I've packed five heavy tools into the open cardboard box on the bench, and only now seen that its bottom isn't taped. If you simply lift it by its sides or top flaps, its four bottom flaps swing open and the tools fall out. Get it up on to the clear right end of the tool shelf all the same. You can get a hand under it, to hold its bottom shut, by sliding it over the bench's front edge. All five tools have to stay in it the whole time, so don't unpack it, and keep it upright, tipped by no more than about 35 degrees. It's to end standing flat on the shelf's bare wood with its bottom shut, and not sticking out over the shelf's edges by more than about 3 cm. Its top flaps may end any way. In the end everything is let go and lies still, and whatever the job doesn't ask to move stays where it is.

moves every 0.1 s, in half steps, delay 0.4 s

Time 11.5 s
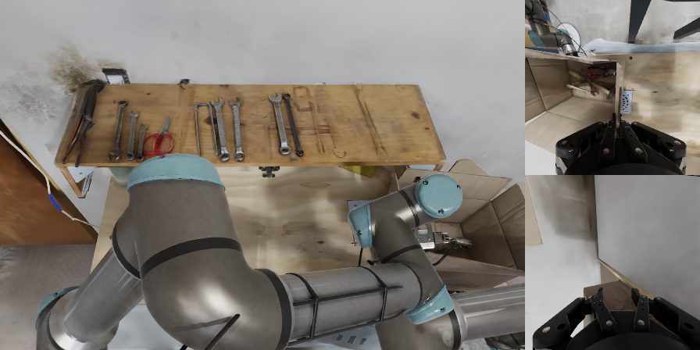C556 R655776362454472584412500452062 L594708358516592535402518499003

hold
hold
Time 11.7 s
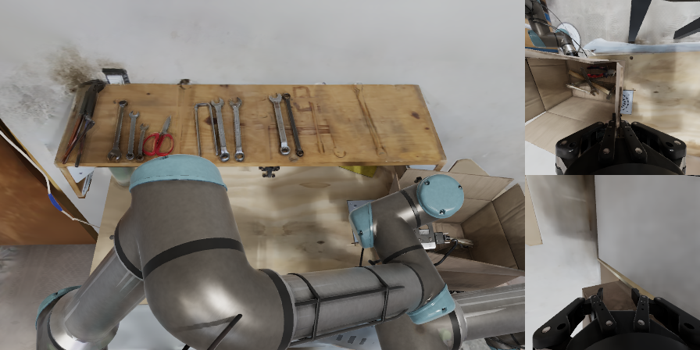C556 R655776362454472584412500452062 L594708358516592535402518499003

R495488493505500505500
R491476489511500507500 L498502498
R490460487515500510500 L494502499
R488448484519500510500 L492498499
R491440489515500508500 L488492501
R493436493509500505500 L484486500
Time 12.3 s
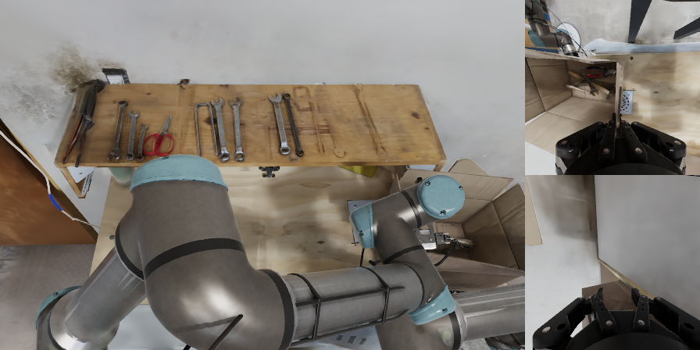C556 R655775362454472584412500452062 L594709358516592535402518499003

R496426498506500503500 L482466502
R498412500 L481450504
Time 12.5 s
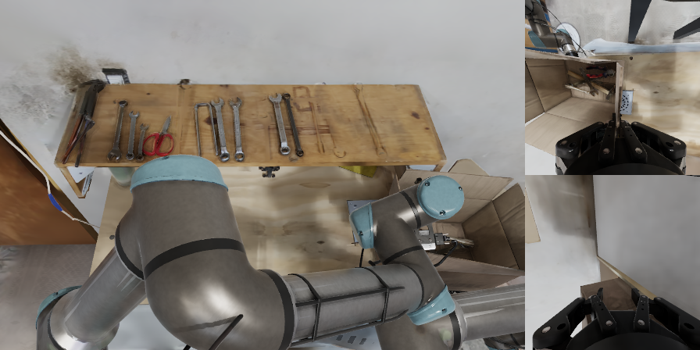C556 R654773361454468583412500452062 L594709358516592535401517499003

R500384502 L483412506499500494497
R500362504 L487380508499500492497
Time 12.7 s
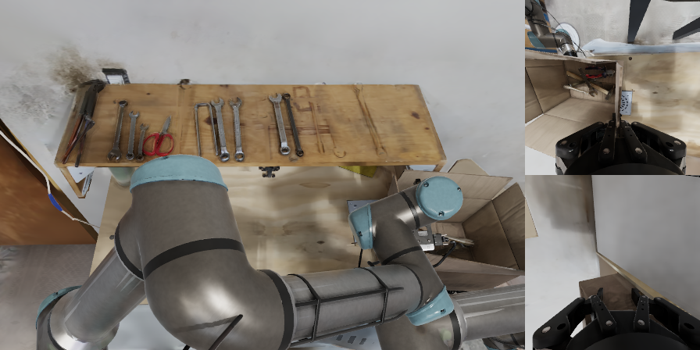C556 R654770360455465582412500452062 L593709357516593535401517499003

R499338506 L491348509499500490497
R499322506 L493324511499500488497
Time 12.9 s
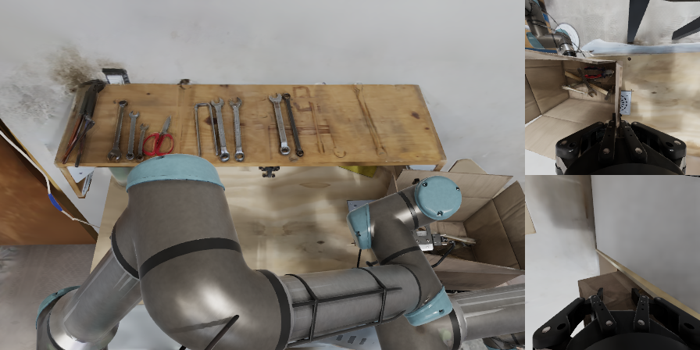C556 R653767360455463582412500452062 L592708357516593535401517499003

R499312508 L495310511500500486497
R499306508 L495304511500498486497
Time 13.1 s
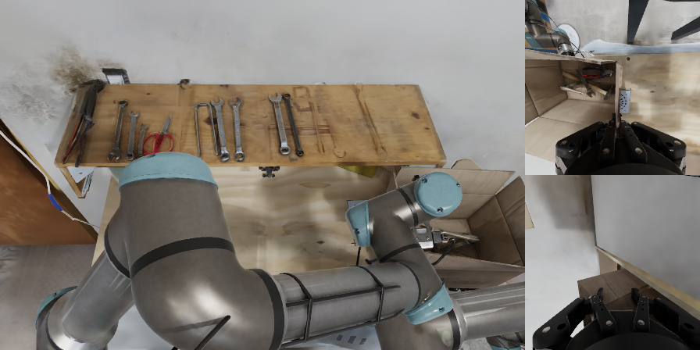C556 R653761360455463581412500452062 L591704357516593534402517499003

R497304508 L493300511502498486497
R497302508 L493298511502498486497
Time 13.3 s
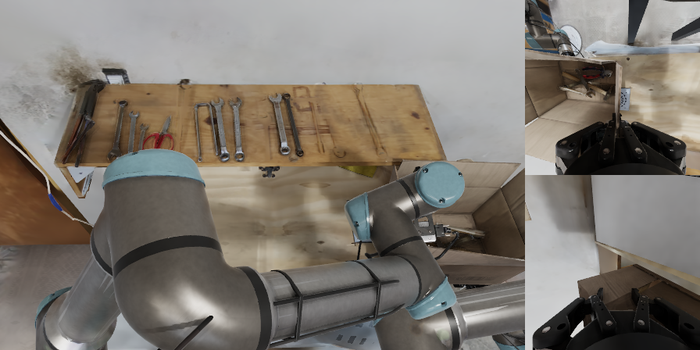C556 R653752360455463581412500452062 L590697358518592534402519499003

R497302508 L493298511502500486497
R497302508 L493298511502500484497
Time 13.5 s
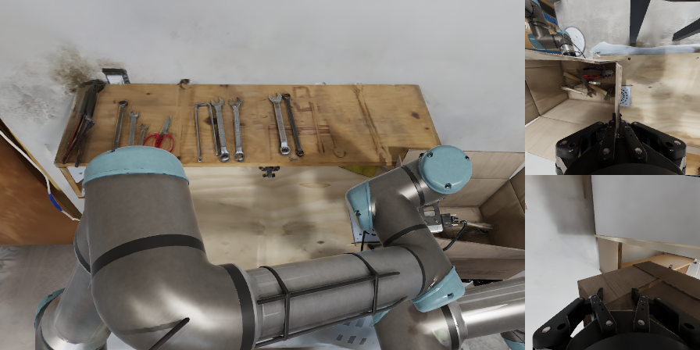C556 R654741361455463581412500452062 L590686358520592534402521499003

R496304514 L492300517500500484497
R496304518 L489302523500500484497
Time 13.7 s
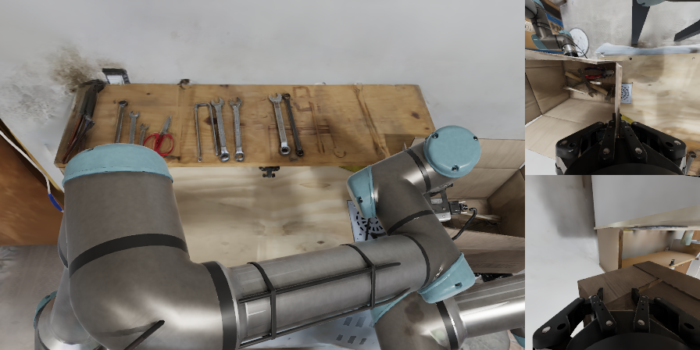C556 R654729361455463581412500452062 L590675359522591534403524499003

R489340559500496500500 L482338562500500482497
R484374597500492500500 L476372600500500480497
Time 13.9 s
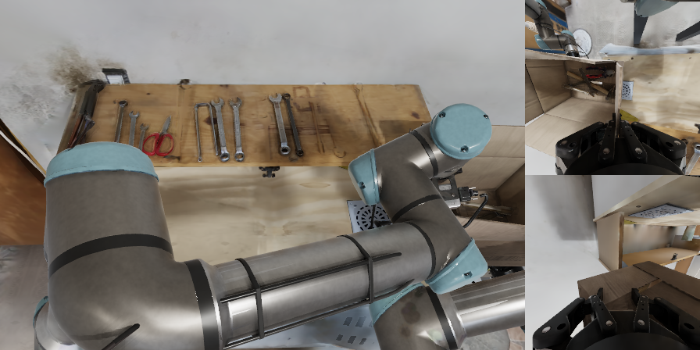C556 R654718362455463581412500452062 L590663359524591534404526499003

R478420634500488500500 L471418638501500478497
R476454660500486500500 L466454665501500478497
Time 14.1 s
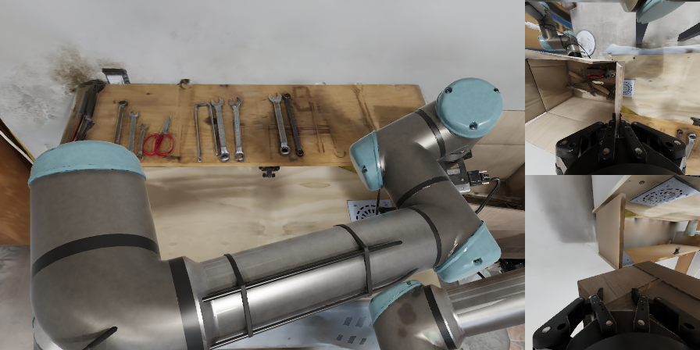C556 R654706362455463581412500452062 L589652360527590534404529499003

R473478676500486500500 L466480681501500478497
R472494684500484500500 L465492687501498478497
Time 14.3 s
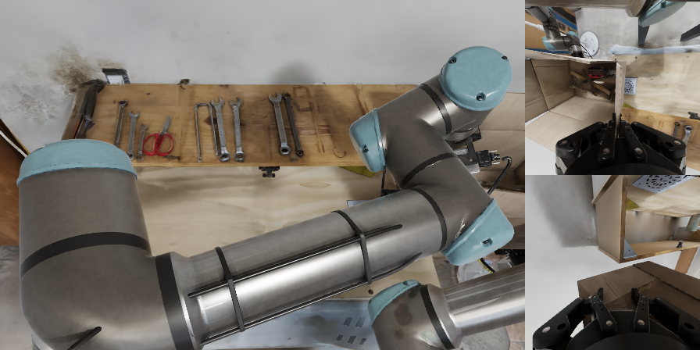C556 R653696365455463581413500452062 L589641362530589534405532499003

R469502688500484500494 L465500691503498478497
R469504690500484500494 L464502693503498478497
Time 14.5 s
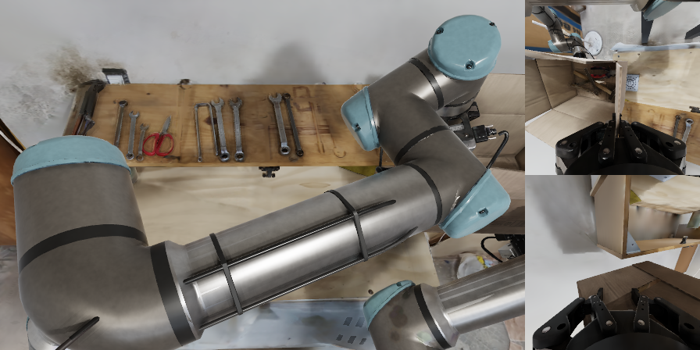C556 R652690372453463580414500450062 L587636370534588534407536499003

R469506690500484500493 L462504693503500478497
R469506690500484500490 L462506695503500478497
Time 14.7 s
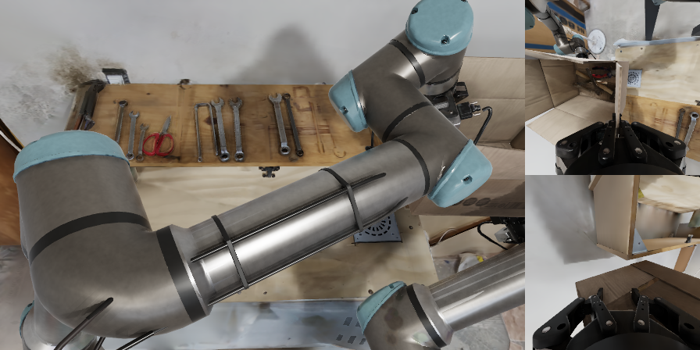C556 R651688382451463579415500447062 L585635380538586534408540499003

R470506680500484500495 L464506683500500480497
R472506668500486500500 L467504671500500482497
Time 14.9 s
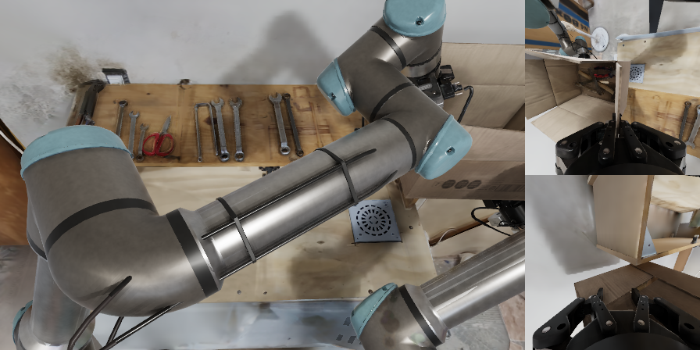C556 R650689393448463577417500444062 L583635391541585534410544499003

R475504640500488500500 L470502643502500484497
R480502614500490500500 L475502620502500486497
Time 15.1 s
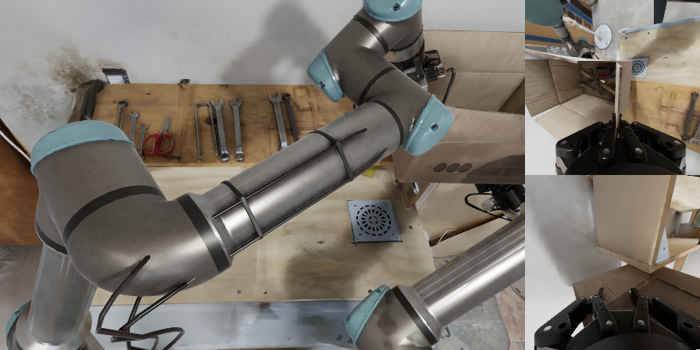C556 R648689405446463575419500442058 L581636402545583534412548499003

R485502577500494500500 L482500582501500490497
R490500549 L488496553501500494497
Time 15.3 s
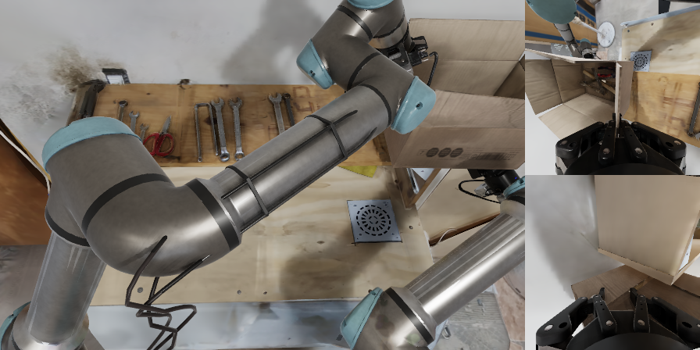C556 R647690416443463573421500439055 L579637414548581534414552499003

R493500525 L492494531
R496498514 L496494518
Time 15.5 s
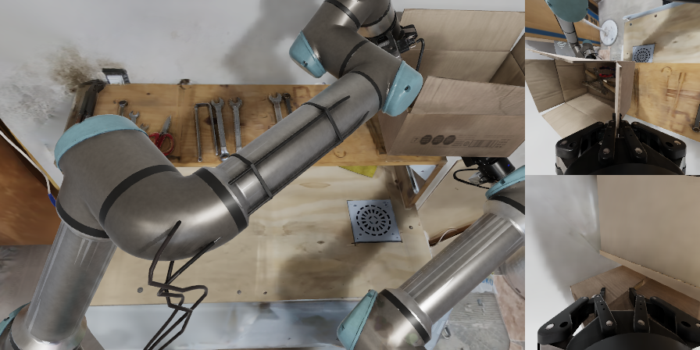C556 R645690425441463572423500437053 L578637423551579534416554499003

R497498506 L497494510
R500498504 L497494506
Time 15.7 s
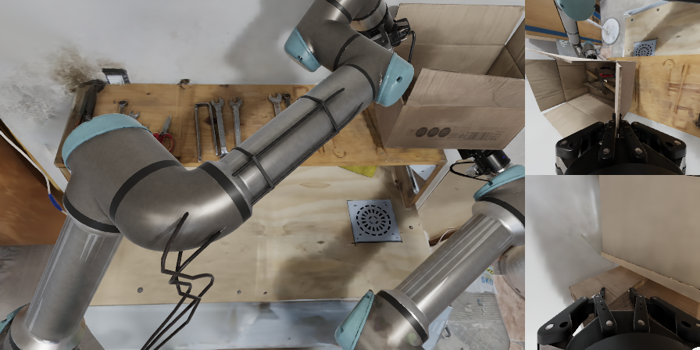C556 R644690430440463571424500436054 L577638428552578534417556499003

L498494504
L498496502
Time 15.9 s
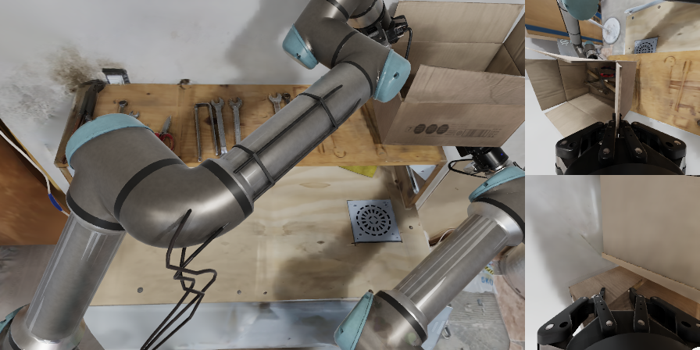C556 R644690432440463571424500435054 L576638430553578534418557499003

L498496502
hold
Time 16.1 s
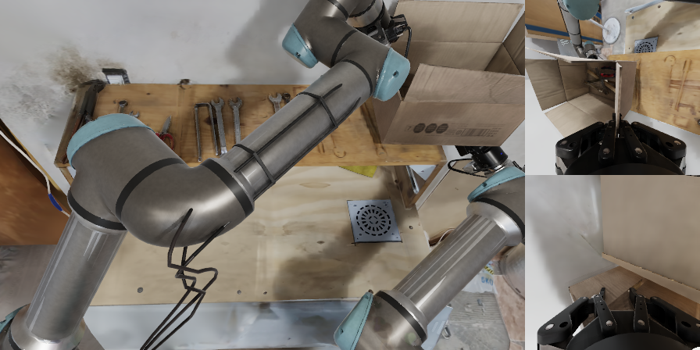C556 R644690433440463571424500435054 L576638431553578534418557499003

hold
hold
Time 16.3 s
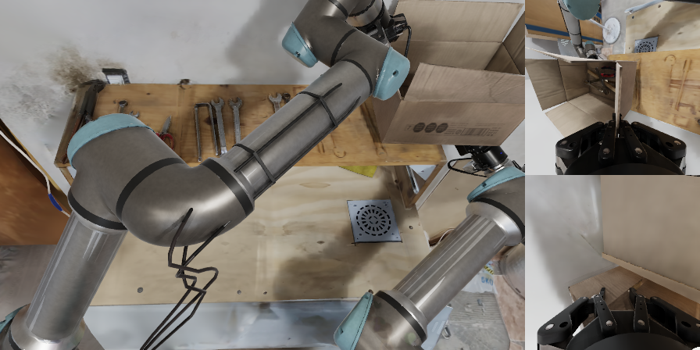C556 R644690433440463571424500435054 L576637431553577534418557499003

hold
R496512498 L492510499
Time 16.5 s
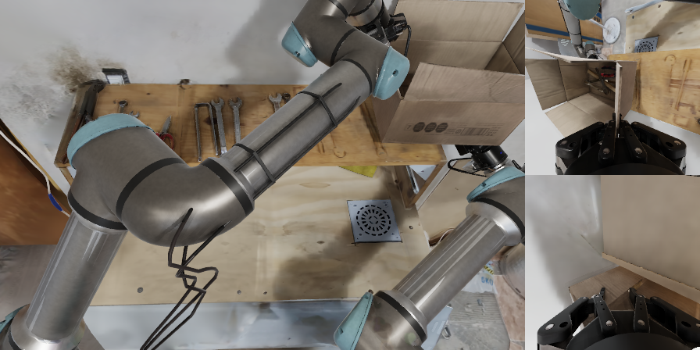C556 R643690433440463571424500435054 L576637431553577534418557499003

R492522499 L484522498
R488532499 L472532499
R486538498 L464538498
R488534501 L452532496
R490526501 L444524497
R494522501 L438516496
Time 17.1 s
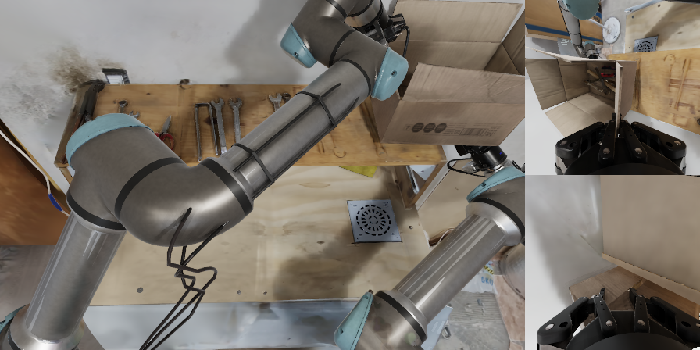C556 R643691433440463571424500435054 L575638431553577534418557499003

R496518500 L434510496
R502532498 L432508496
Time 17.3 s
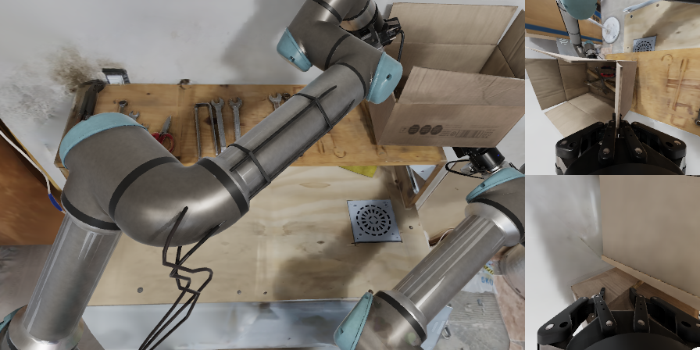C556 R643693433440462571424500435054 L573640431553577534418557499003

R509544495 L432508496
R522554489 L424506497
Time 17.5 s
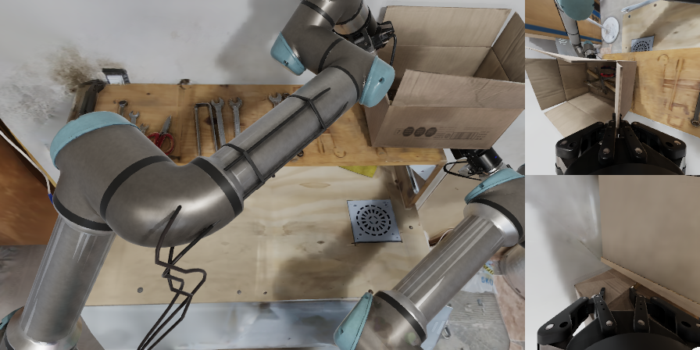C556 R642695433440462571424500435054 L570642431553577534418557499003

R534560482 L418506496
R552556472 L410504495
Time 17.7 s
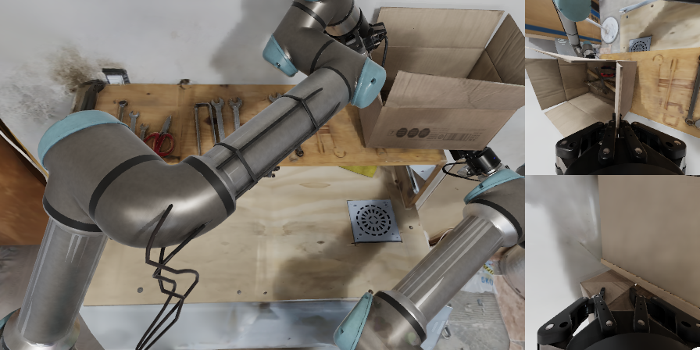C556 R642696433440462571424500435054 L566643431553577534418557499003

R563552465 L402502496
R567546462 L404504494
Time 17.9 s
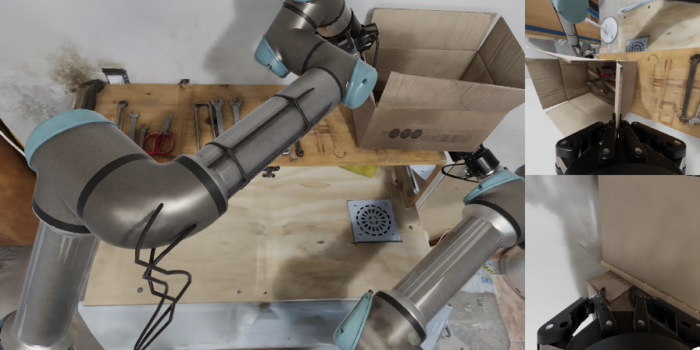C556 R642698433440462571424500435054 L562643431553577534418557499003

R567540462 L406504495
R556532469 L422508495
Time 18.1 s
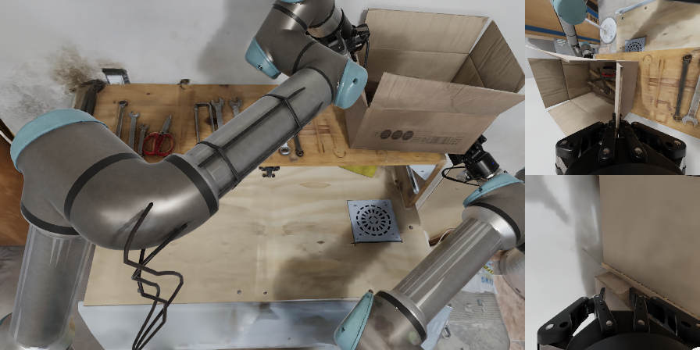C556 R644701432440462571424500435054 L557644431553577534418557499003

R544526473 L438510496
R528518483 L458508497
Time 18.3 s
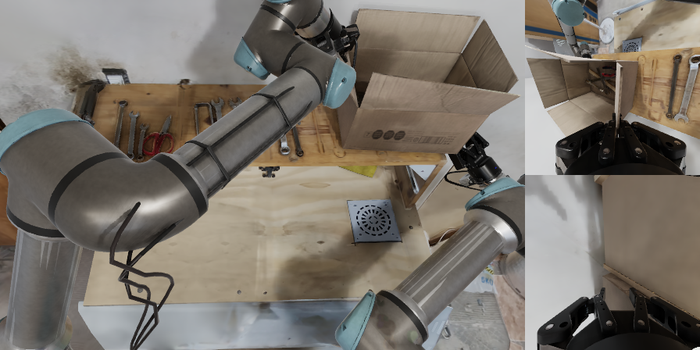C556 R648704430440462571424500435054 L551644431553577534418557499003

R517512490 L474506497
R509508495 L486502498
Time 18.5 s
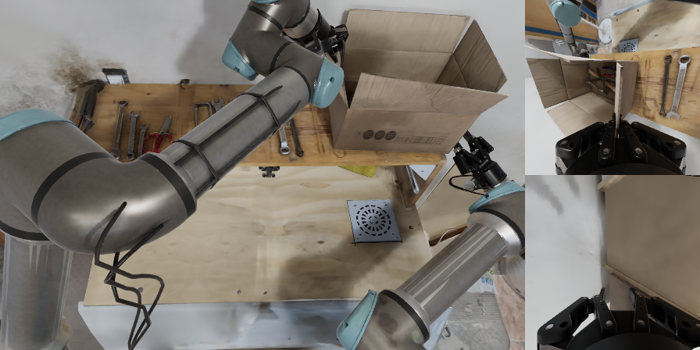C556 R652707427440462571424500435054 L545644431553577534418557499003

R504506498 L494502497
R502504498
